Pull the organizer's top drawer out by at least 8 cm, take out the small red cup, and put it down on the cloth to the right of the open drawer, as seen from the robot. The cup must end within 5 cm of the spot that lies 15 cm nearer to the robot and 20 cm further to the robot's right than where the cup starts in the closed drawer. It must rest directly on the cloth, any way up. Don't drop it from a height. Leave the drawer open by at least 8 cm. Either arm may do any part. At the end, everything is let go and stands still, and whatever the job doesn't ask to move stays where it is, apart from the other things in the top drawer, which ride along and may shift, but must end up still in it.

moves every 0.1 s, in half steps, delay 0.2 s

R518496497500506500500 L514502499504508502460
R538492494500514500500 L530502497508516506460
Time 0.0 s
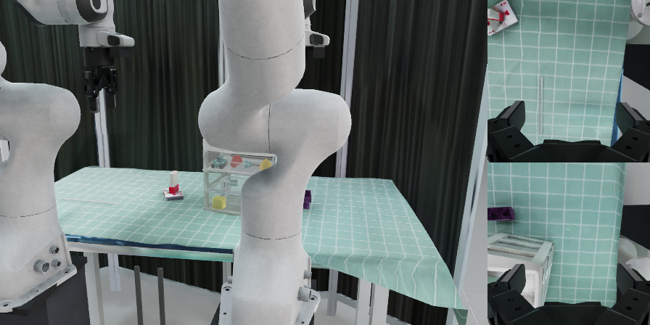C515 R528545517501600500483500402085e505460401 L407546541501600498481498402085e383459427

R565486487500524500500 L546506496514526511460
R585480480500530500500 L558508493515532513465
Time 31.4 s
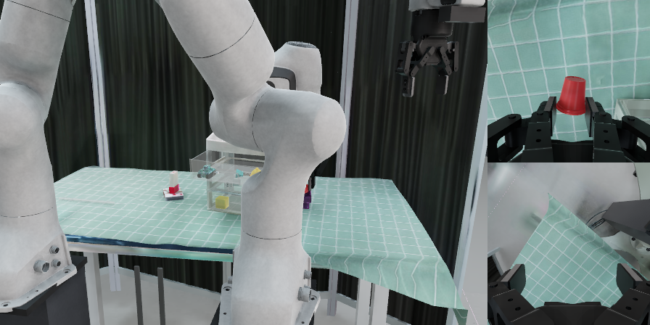C515 R590528473500600499410500456085e492461404 L536585508507599513407502536027e433465474

L533582528510502496490
L531576530510502496490
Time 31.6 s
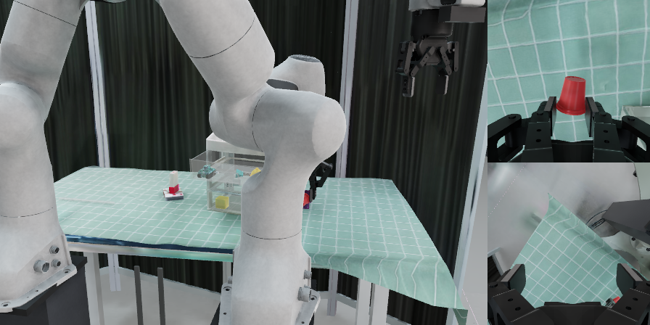C515 R590528473500600499410500456085e492461404 L537594509505599513407500536027e438469476

L531572528508502496490
L531554524508502494490
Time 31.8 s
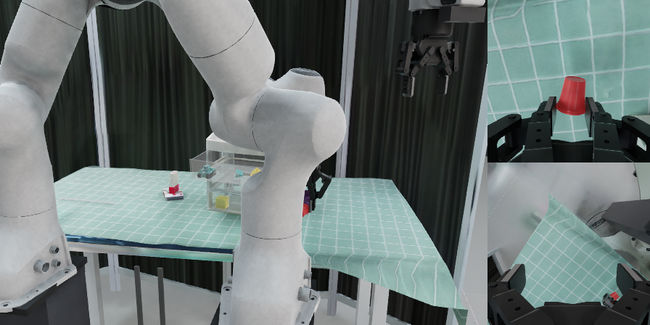C515 R590528473500600499410500456085e492461404 L537602509505599514407500536027e442472477

L533540522510502494490
L533524520510502494490
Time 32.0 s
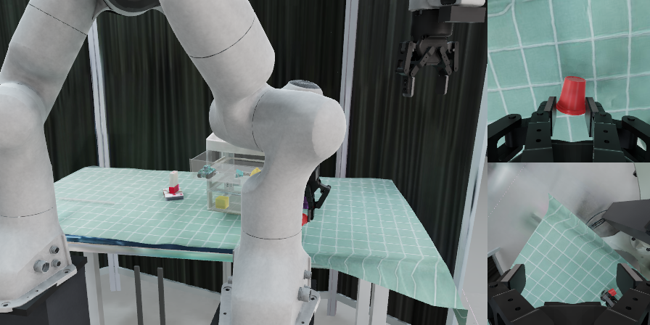C515 R590528473500600499410500456085e492461404 L537608510505599513407500536027e445475478

L533512520510504494490
L533502520510504494490
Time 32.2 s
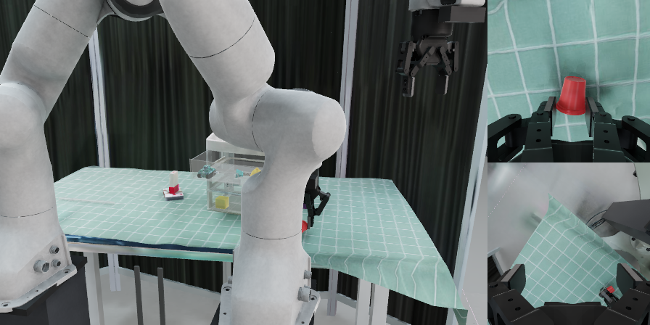C515 R590528473500600499410500456085e492461404 L537611510505599513406500535027e446477479

L531504518508504496490
L529504517508502496519
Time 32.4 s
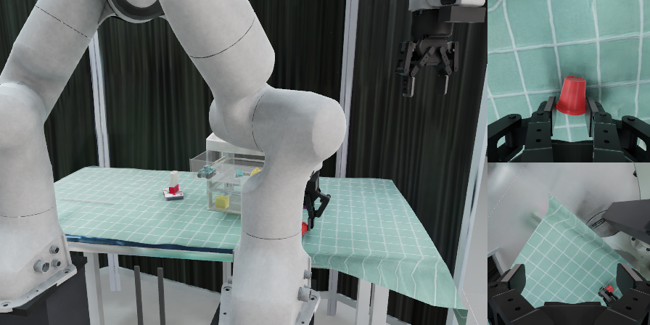C515 R590528473500600499410500456085e492461404 L537613510505599514406500535027e447478479

L529504517508502496519
L527504517508502496519
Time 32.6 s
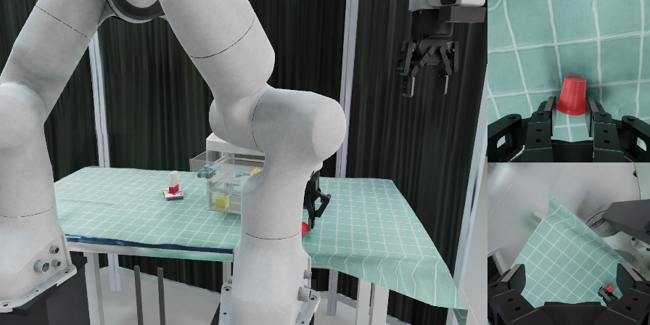C515 R590528473500600499410500456085e492461404 L537613510505599514407500536027e447478479

L527502517508504496510
L525498515508502496500
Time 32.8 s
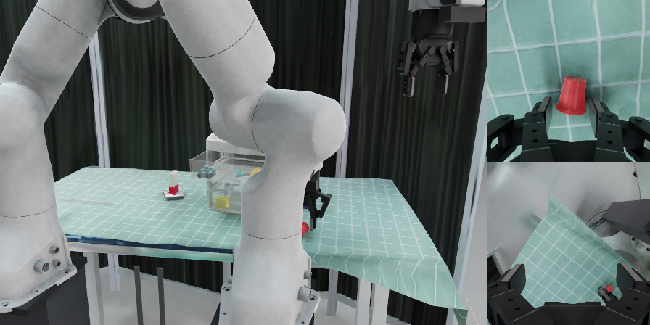C515 R590528473500600499410500456085e492461404 L538613510505599514407500536041e447478479

L520494509506502498500
L512494503
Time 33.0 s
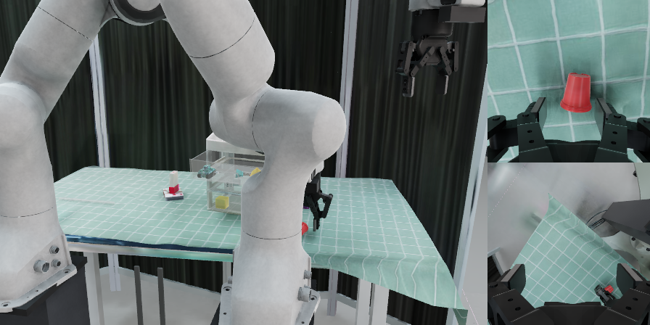C515 R590528473500600499410500456085e492461404 L539614511506599515407500536046e448479479

L504494498
L496496500
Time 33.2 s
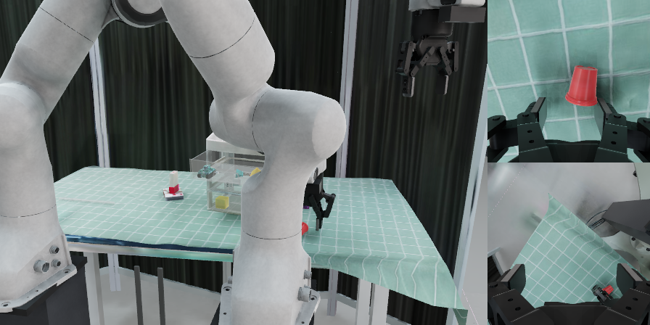C515 R590528473500600499410500456085e492461404 L541614513507598517407500537046e449480479

L494498502
L492498502
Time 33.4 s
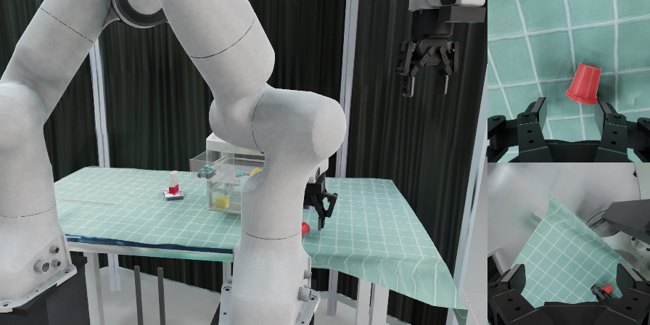C515 R590528473500600499410500456085e492461404 L542613512508598517407501537046e449480478

L494484500
L494468498
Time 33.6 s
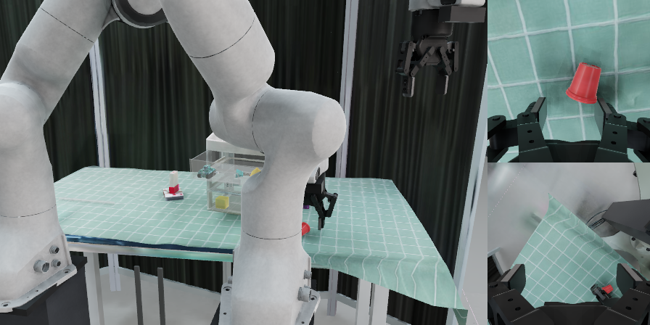C515 R590528473500600499410500456085e492461404 L542613513507598518407500537046e449480478

L496440496
L498412496
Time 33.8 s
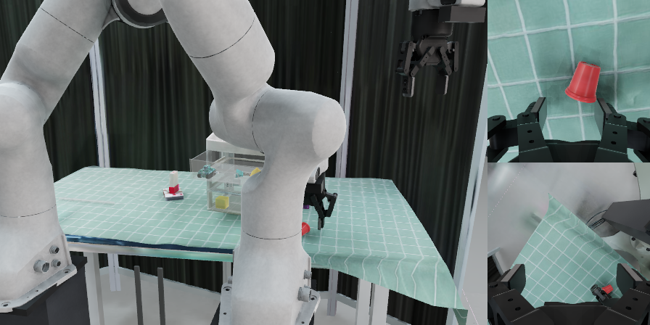C515 R590528473500600499410500456085e492461404 L542613513507598518407500537046e449480478

L498400492
L499400488
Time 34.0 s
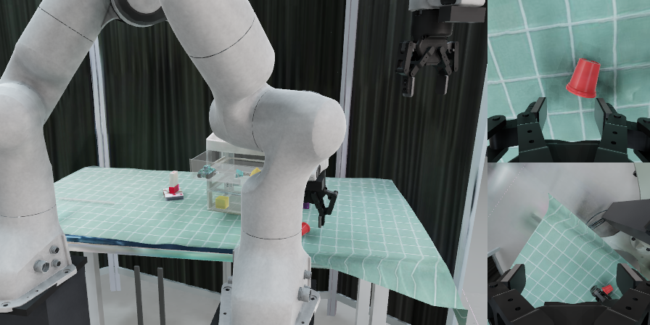C515 R590528473500600499410500456085e492461404 L542612513507598518407500537046e449479478

L495430486
L493460486
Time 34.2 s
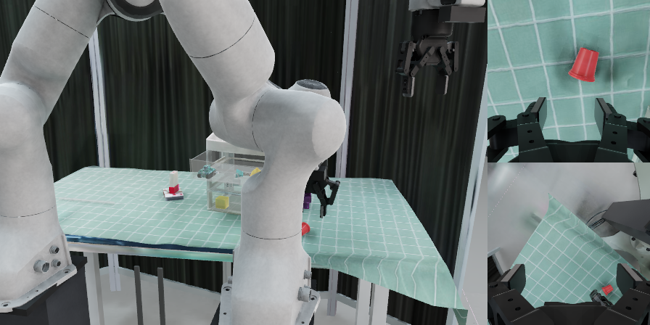C515 R590528473500600499410500456085e492461404 L543604514507598519407500536046e446476477

L491486488494502502500
L489498487494502502500
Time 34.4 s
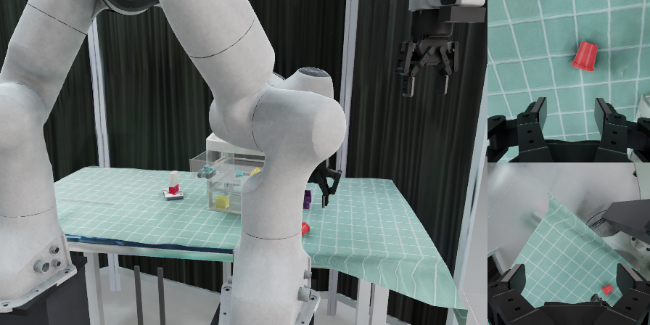C515 R590528473500600499410500456085e492461404 L544598514508598520407500536046e444474477

L489498487494502502500
L489498487494502502500
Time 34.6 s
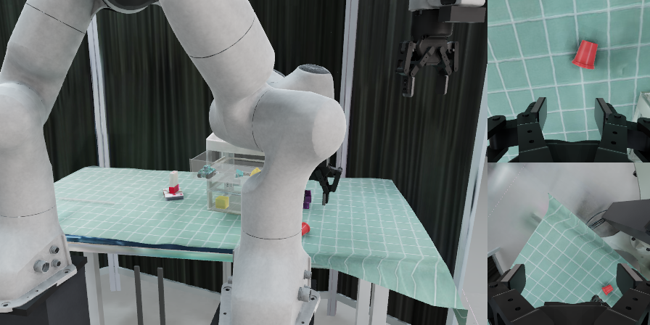C515 R590528473500600499410500456085e492461404 L544597513508598520407500536046e443473476

L488498489494502502500
L490498492
L492496496
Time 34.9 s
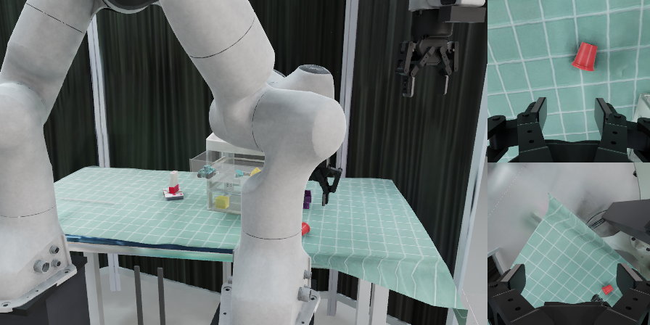C515 R590528473500600499410500456085e492461404 L544597513507598519407500536046e443473477

L494494498
L494492498
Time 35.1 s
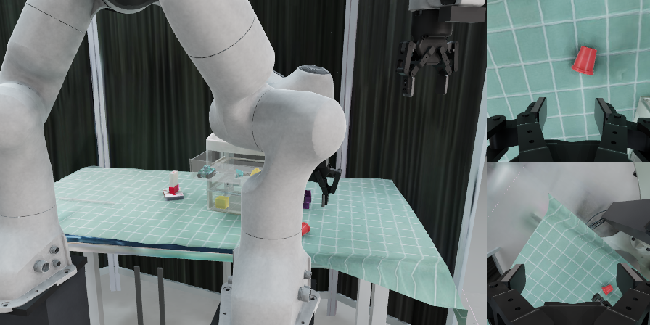C515 R590528473500600499410500456085e492461404 L543598512507598518407500536046e443473477

L496494498
L498496498
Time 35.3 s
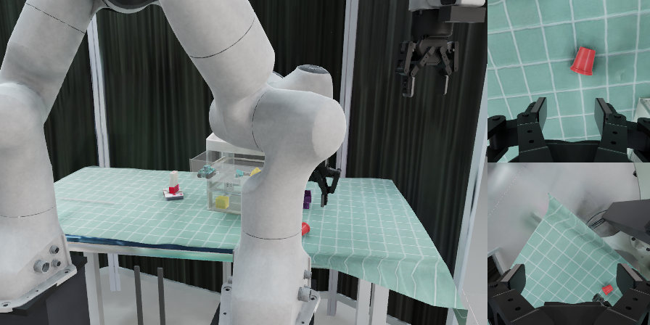C515 R590528473500600499410500456085e492461404 L543597512507598517407500536046e443473477

hold
hold
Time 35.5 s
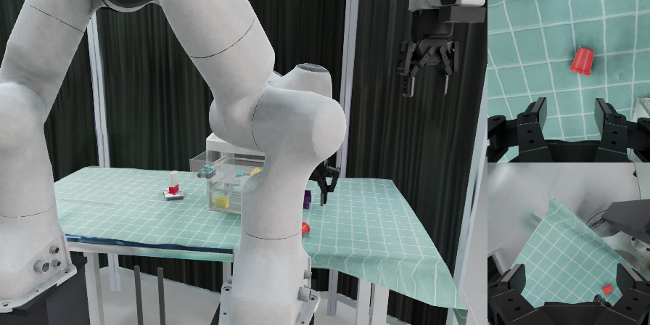C515 R590528473500600499410500456085e492461404 L542597512507598517407500537046e442472477

hold
hold
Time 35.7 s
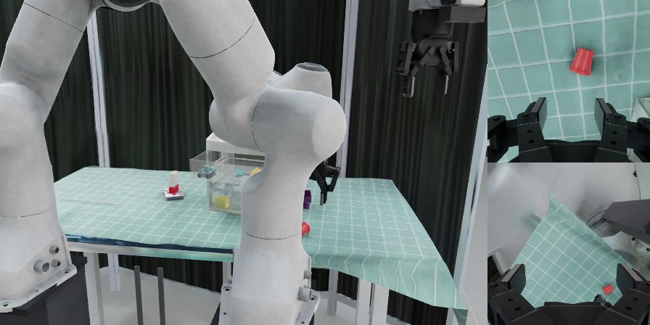C515 R590528473500600499410500456085e492461404 L542597512507598517407500537046e442472477

hold
hold
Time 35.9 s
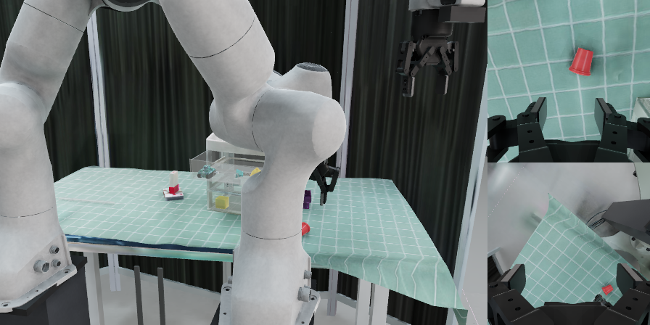C515 R590528473500600499410500456085e492461404 L542597512507598517407500537046e442472477

hold
hold
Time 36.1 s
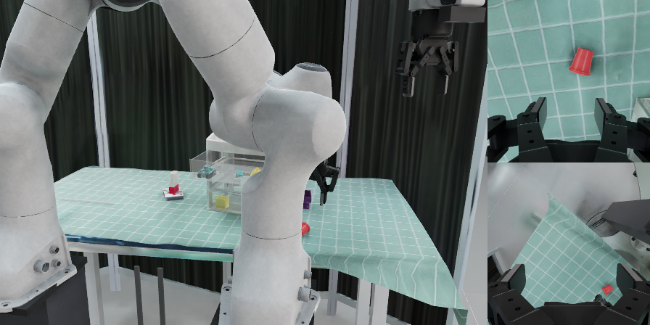C515 R590528473500600499410500456085e492461404 L542597512507598517407500537046e442472477

hold
hold
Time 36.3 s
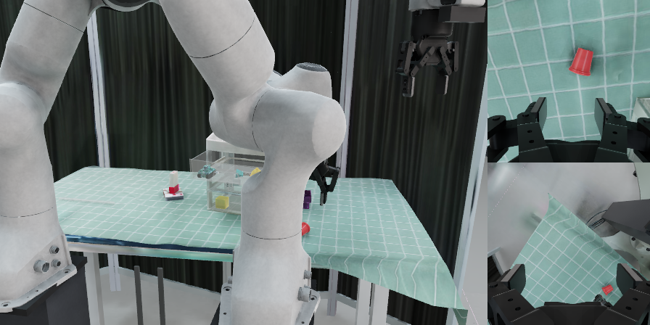C515 R590528473500600499410500456085e492461404 L542597512507598517407500537046e442472477

hold
hold
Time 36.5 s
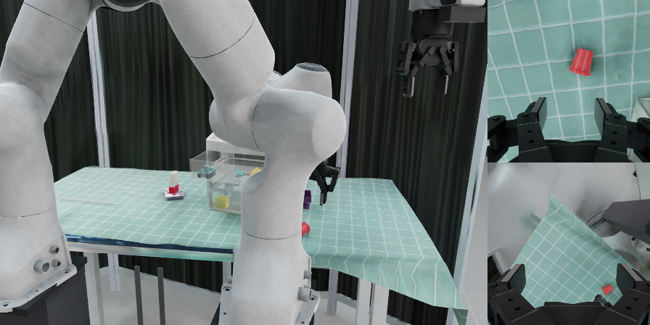C515 R590528473500600499410500456085e492461404 L542597512507598517407500537046e442472477

hold
hold
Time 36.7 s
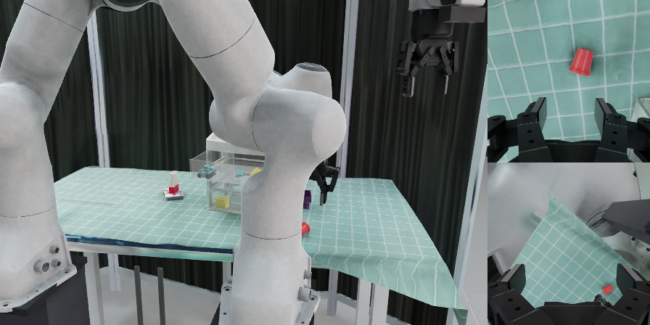C515 R590528473500600499410500456085e492461404 L542597512507598517407500537046e442472477

done
